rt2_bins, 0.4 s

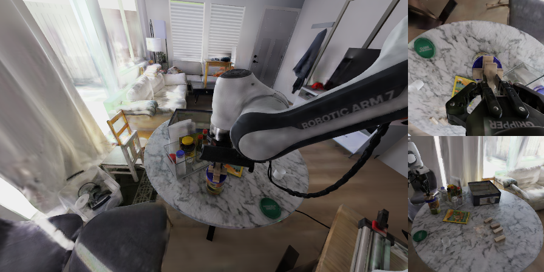R 569 181 182, 6 -8 -100, 74 67 -1, 24. Camera 351 457 577, 60 -53 -60, -63 -78 6

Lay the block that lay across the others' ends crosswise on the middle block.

0 128 128 123 128 128 128 123
